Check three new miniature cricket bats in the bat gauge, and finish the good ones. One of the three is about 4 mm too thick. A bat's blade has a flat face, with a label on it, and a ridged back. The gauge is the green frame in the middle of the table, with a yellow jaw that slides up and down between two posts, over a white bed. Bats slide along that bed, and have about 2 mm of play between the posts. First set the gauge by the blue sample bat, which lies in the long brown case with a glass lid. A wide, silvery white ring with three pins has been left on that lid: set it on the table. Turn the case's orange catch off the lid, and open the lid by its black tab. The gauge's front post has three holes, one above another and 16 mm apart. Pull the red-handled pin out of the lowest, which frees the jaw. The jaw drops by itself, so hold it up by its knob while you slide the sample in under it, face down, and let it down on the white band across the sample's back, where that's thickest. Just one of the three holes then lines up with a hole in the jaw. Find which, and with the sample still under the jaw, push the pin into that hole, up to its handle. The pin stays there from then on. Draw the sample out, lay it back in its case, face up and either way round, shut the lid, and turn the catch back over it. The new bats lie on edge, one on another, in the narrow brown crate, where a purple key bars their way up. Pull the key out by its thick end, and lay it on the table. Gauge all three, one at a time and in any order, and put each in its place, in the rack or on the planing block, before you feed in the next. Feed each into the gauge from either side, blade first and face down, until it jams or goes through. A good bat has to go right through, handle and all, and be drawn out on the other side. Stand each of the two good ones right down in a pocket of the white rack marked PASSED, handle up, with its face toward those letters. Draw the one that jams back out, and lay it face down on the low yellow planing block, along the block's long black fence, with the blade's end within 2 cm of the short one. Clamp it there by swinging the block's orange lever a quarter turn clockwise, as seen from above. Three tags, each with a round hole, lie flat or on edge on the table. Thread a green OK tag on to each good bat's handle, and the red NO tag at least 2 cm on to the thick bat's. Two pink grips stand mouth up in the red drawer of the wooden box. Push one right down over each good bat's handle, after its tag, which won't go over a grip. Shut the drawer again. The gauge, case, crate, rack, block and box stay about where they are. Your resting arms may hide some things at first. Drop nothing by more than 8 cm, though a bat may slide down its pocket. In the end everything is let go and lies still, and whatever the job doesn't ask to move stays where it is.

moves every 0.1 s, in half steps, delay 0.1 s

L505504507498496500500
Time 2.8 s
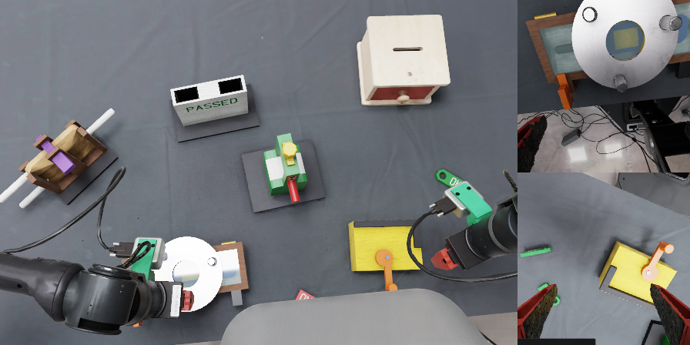C577 R583685261501600492410498457098 L460687242505600496600495496098

L516516518490488499500
R502502496 L533532535480476498500
L552550543472468495500
L564562546468464495500
L567568540466464497500
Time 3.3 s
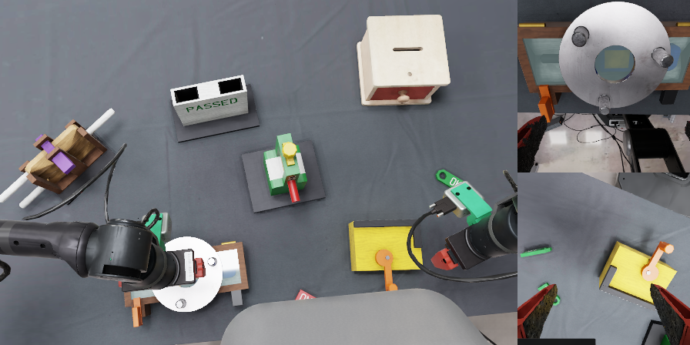C577 R583685261501600492410498457098 L466693251508599486599495516098

L565568534468466499500
L556560521474472500500
L539540508482484498500
L522520496490494499500
L511508493
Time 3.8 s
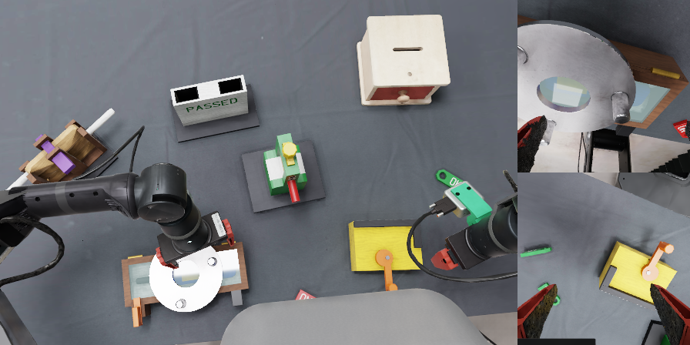C577 R583685261501600492410498457098 L476705260513594470592499539098

L505502492
L503502494
L503502494
L502502496
hold
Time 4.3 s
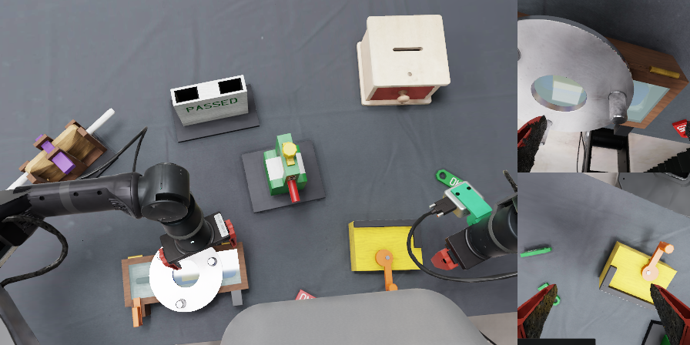C577 R583685261501600492410498457098 L477706259514594469592500539098

hold
hold
L502502500500500500484
L502502498500500500484
L502504498500500500476
L502504500500500500484
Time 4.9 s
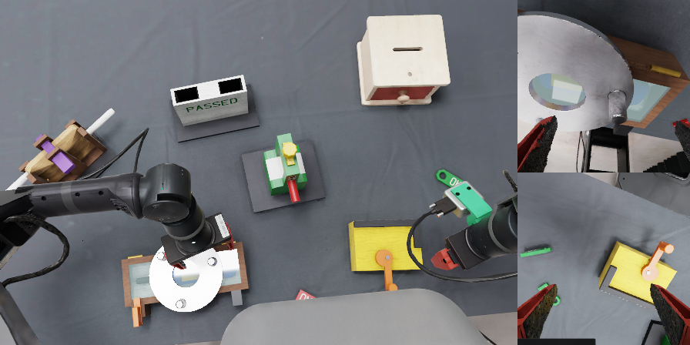C577 R583685261501600492410498457098 L477706259514594468592500539080

L502504498500500500476
L502504500500500500483
L502504500502500500476
L502504500502500500484
L502514496500500500491
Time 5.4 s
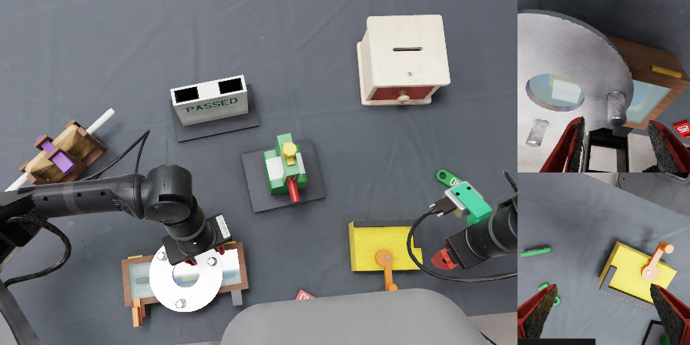C577 R583685261501600492410498457098 L478707258514594468592500540041

L505522492
L505526488
L505524490
L503518494
L500514496
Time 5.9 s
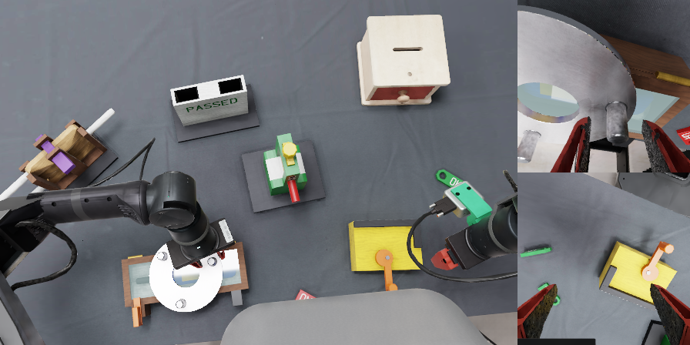C577 R583685261501600492410498457098 L479712257514594468592500540036

L500512496
L500510496
L500508498
L500504500
hold
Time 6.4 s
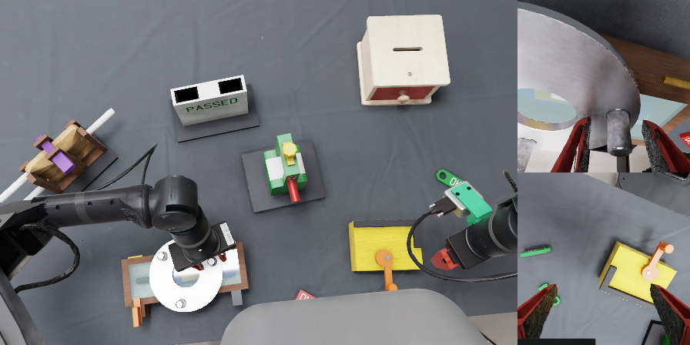C577 R583685261501600492410498457098 L479714256514594468592500540036

L500502502502500500464
L500502502502500500464
L500500500500500500479
L500500500500500500487
L500500500500502500487
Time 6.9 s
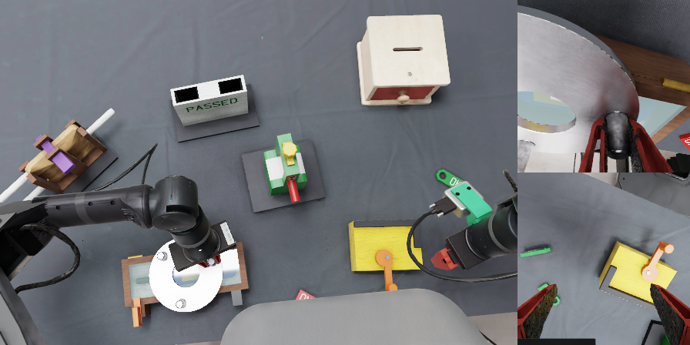C577 R583685261501600492410498457098 L479714256514594468592500540014

L500500500500502500487
L500488500
L500476500
L498468500
L498460504
L497460506
L497470506
L498482504
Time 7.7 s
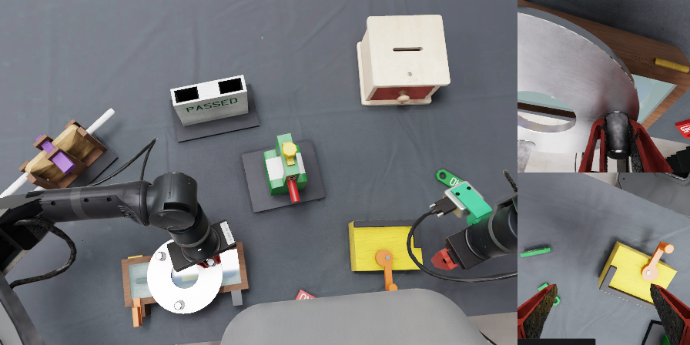C577 R583685261501600492410498457098 L480708256514594468592500539014

L498490502
L500490500
L500492500
L498492500
L498494502
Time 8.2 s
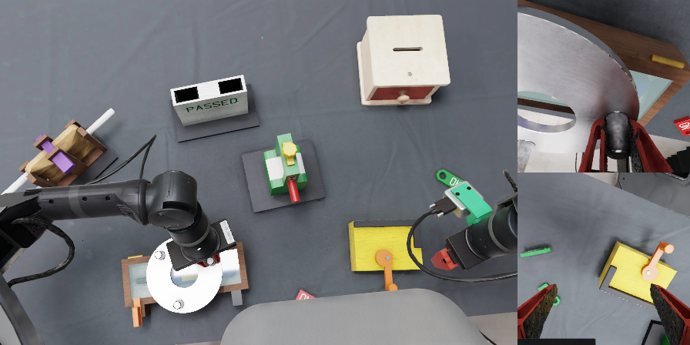C577 R583685261501600492410498457098 L480707256514594468592500539014

L500496500
hold
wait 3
L486498501
L449494505498500502490
L403488507494500503490
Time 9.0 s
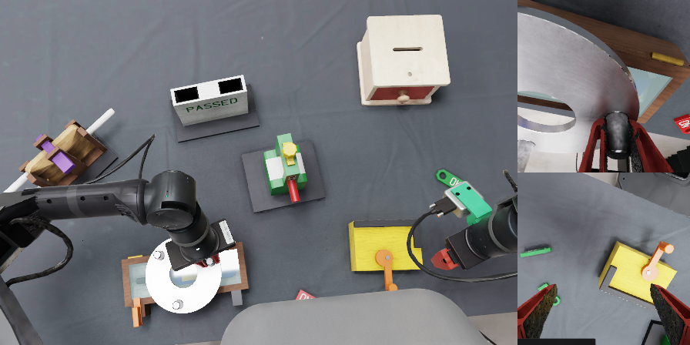C577 R583685261501600492410498457098 L478706256514593467592500538014

L361480507491496505490
L341470501492494503490
L340462489492492499490
L357460481492490497490
L386466477494488497490
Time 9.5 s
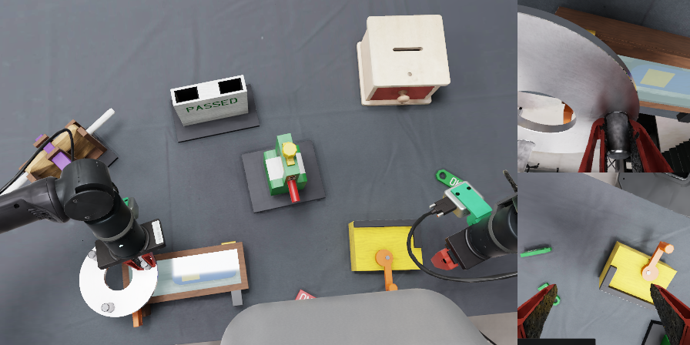C577 R583685261501600492410498457098 L449699254515590460594500535014

L425478485496490498490
L463490493498494500490
L486498499
L494500499
L496500500
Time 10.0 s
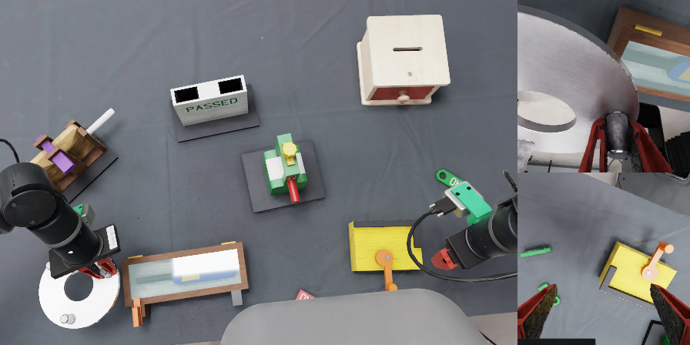C577 R583685261501600492410498457098 L436696251518589458592500539014

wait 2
L490514499502500500490
L474550494508498501490
L452594481512496503490
L432614458510494505490
L427606445505496509490
L444574449501496508490
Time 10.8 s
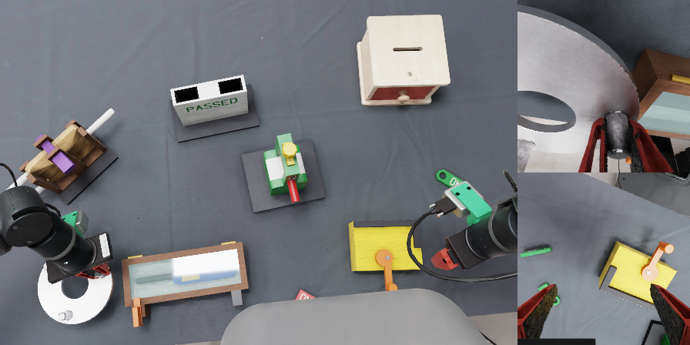C577 R583685261501600492410498457098 L428712250516593468592497538014

L473536467
L491512485
L498504496
L498504498
L498504496
L498504496
L498502498
